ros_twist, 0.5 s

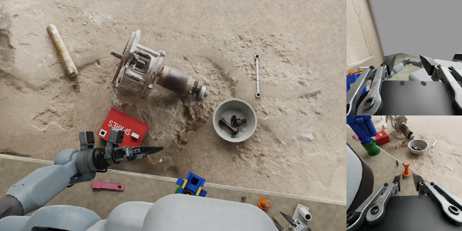R 95 -308 193, 56 51 -66, 67 -74 0, 32. L 233 112 448, 23 -88 41, -17 38 91, 65. Camera 100 44 1551, 21 3 -98, 14 -99 0

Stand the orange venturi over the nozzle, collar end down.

right_twist: {linear: {x: 0.066, y: 0.063, z: -0.070}, angular: {x: 0.00, y: 0.00, z: 0.00}}
right_gripper: {position: 0.032}
left_twist: {linear: {x: 0.000, y: 0.000, z: 0.000}, angular: {x: 0.00, y: 0.00, z: 0.00}}
left_gripper: {position: 0.066}
